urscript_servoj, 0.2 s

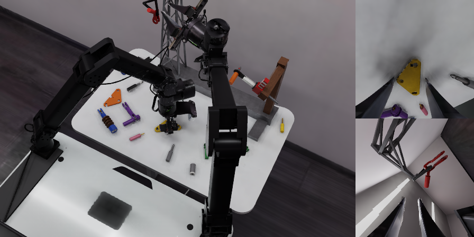R joints 31 103 85 32 -45 143, 389 62 467, 23 96 17, -64 28 -71, 26. L joints -42 131 89 -46 -2 14, 311 27 13, 0 0 -100, -82 -57 0, 64. Camera -399 -397 1233, 51 27 -82, 48 -88 0
servoj([0.5400, 1.7987, 1.4786, 0.5552, -0.7931, 2.4878]) # right
rq_move(179) # right
servoj([-0.7293, 2.2871, 1.5502, -0.8038, -0.0279, 0.2368]) # left
rq_move(69) # left

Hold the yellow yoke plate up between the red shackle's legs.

rq_move(175) # right
servoj([-0.7260, 2.2939, 1.5447, -0.7924, -0.0280, 0.2368]) # left
rq_move(70) # left
